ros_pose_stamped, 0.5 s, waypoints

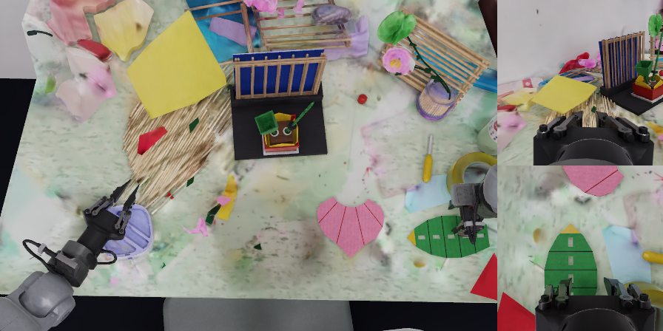R 325 -442 55, 0 1 -100, 100 -7 0, 51. L 452 246 150, 80 -53 -29, -58 -80 -13, 21. Camera 124 37 1326, 28 -3 -96, -11 -99 0
right_pose: {position: {x: 0.3248, y: -0.4419, z: 0.0553}, orientation: {x: -0.730, y: -0.683, z: -0.001, w: 0.003}}
right_gripper: {position: 0.0510}
left_pose: {position: {x: 0.4515, y: 0.2459, z: 0.1504}, orientation: {x: 0.752, y: -0.284, z: 0.580, w: 0.133}}
left_gripper: {position: 0.0207}

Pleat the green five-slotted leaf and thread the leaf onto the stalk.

right_pose: {position: {x: 0.3217, y: -0.4549, z: 0.0504}, orientation: {x: -0.733, y: -0.680, z: -0.001, w: -0.003}}
right_gripper: {position: 0.0506}
left_pose: {position: {x: 0.4517, y: 0.2461, z: 0.1506}, orientation: {x: 0.752, y: -0.284, z: 0.580, w: 0.132}}
left_gripper: {position: 0.0220}
